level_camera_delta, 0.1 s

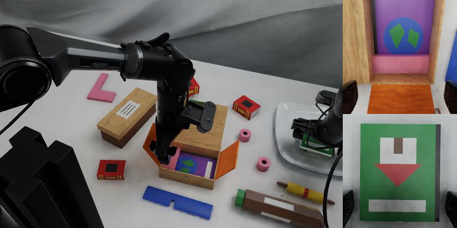R 377 584 464, 13 94 31, 92 0 -40, 95. L -2 533 424, -2 100 0, -26 -1 -97, 90. Camera 616, 0 72 70, 100 0 0

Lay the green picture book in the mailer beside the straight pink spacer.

R501499502501499499501 L500500500500500500501
